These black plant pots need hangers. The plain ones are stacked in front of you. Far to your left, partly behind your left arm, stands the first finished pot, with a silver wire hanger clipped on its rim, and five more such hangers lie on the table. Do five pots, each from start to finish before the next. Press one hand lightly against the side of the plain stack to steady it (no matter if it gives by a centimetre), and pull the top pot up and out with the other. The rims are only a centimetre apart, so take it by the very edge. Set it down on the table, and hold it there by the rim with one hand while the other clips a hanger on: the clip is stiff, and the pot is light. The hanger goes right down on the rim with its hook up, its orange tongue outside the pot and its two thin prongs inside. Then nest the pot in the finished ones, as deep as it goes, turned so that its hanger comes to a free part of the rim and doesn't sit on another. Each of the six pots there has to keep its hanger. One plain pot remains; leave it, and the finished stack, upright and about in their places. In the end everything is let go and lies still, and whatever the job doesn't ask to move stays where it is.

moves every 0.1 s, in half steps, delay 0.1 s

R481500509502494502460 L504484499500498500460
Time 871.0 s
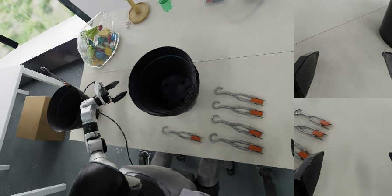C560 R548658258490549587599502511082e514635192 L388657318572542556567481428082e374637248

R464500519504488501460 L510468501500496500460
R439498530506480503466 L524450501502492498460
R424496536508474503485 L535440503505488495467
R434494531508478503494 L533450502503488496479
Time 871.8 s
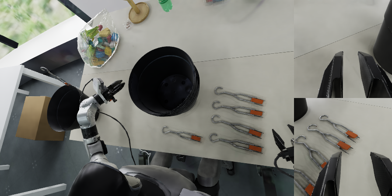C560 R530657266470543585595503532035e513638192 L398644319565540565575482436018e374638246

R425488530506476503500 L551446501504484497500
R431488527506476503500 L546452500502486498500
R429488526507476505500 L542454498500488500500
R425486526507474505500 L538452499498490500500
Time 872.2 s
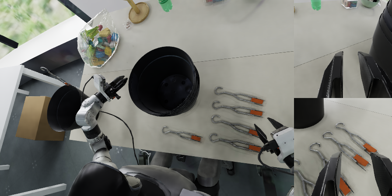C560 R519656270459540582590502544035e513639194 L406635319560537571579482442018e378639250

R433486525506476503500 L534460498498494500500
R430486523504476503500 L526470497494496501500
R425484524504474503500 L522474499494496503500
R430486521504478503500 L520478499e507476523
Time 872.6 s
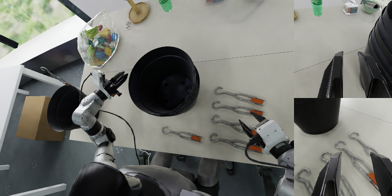C560 R508653275447536577583502556035e513640197 L412627319557537573582483445018e382637257

R428486522504476503500 L522480499494500501500
R424484522504474503500 L524478501494502499500
R430486521503476504500 L526480499494504499500
R430488519503478504500 L530484500492502499500
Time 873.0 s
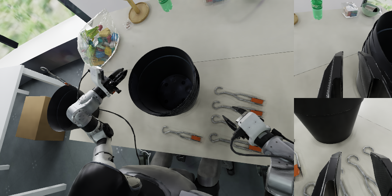C560 R496650279437533570574500567035e515641202 L415622320556538574583483446018e383632261

R432488519502478502500 L533482504494502499500
R434486517502478502500 L535482503494502499500
R455492510500486502500 L522492501
R463496507500488502500 L524498501
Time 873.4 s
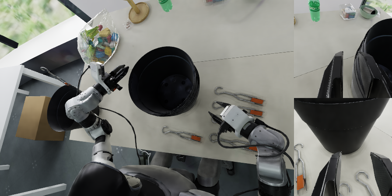C560 R486648282429532563566499575035e516641209 L419618321555539574583482447018e384628264

R465496509500490502500 L525500503496500499500e496492501
R463496511502490502500 L525498503e494490499
R467498510500492502500 L523496503
R473496508500494502500 L522500501
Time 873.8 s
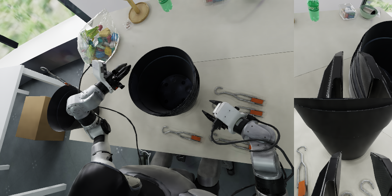C560 R481648284426531559562500578035e516642212 L422617321554540573584481448018e384627264

R477496507500494500500 L517496504500500498500
R476496505502494502500 L516496502e489490495
R477496507502494502500 L516496502500498498500e485488496
R479496507502494502500 L516496502
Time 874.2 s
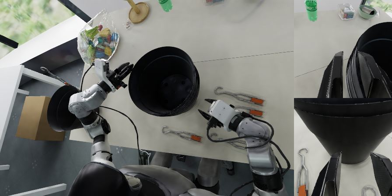C560 R478648285424531557560500580035e516642214 L423617322554540574584481449018e384626265

R485496506 L518500500
R490498503 L506498501
R494498503 L504496501
R496498503 L504496499
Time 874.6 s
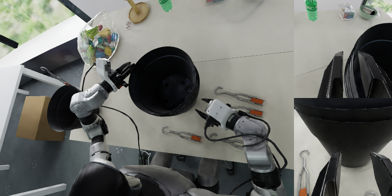C560 R476647285423530556558500581035e516643216 L425617322554541574584481450018e383625264

R496498503 L502496502
R496498503 L502498502
hold
hold
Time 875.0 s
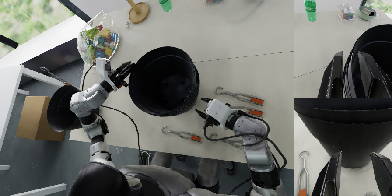C560 R475647286422530556558500581035e515643216 L425617322554540574584480449018e383625264

hold
hold
R494498503 L502508500
R491498507 L504514497502500498500
R489500508 L504518497
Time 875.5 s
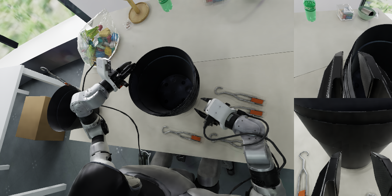C560 R475647286423530556558500581035e515643216 L426617322555540573584479449018e383626264

R490500503 L502510498
R490502503 L500506500
R489500506 L500512500
R491500505 L500512500504498499500
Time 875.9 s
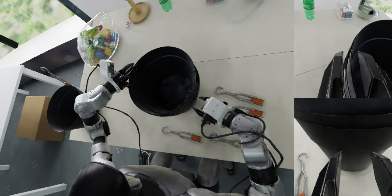C560 R473647287423530556558500581035e515643218 L427620321555540573583479449018e383628263

R492500503 L500504500
R492500503 Le491498493
R494500503 Le489494495
hold
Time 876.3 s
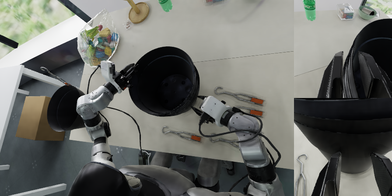C560 R472647288423530556558500581035e515643219 L426621322554538575584480450018e383629263

L503504496498504500482
L500502498500502500482
L498502498500500500493
hold
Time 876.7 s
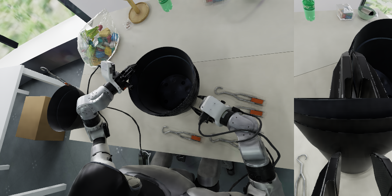C560 R472647288423530556558500581035e515643219 L427621321555538574583480449003e382629262

hold
hold
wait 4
L498480500
L498456502
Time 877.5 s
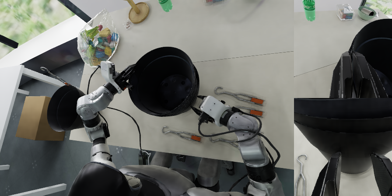C560 R472647288423530556558500581035e515643219 L426621321555538575584480449003e382628262

L494432503499500494498
L493420505501500490498
R500500502 L491422505498500488498
L493438505499500490498
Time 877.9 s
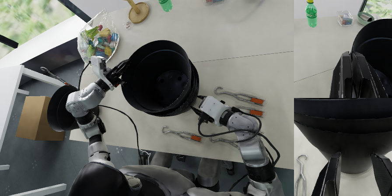C560 R472647288423530556558500581035e515644219 L425609322555536576584479449003e382621265

L490452503498500488498
L490458503501498490498
L490456503501498490498
L492460503503500490498
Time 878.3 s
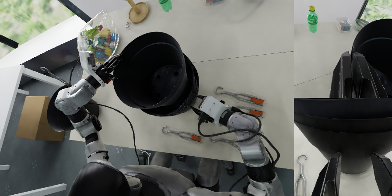C560 R472647288423530556558499581035e515644219 L423601323556533576583475450003e382615266

L494470503501500492498
L496476503501500492498
L495472505501500492498
L496476503501500492498
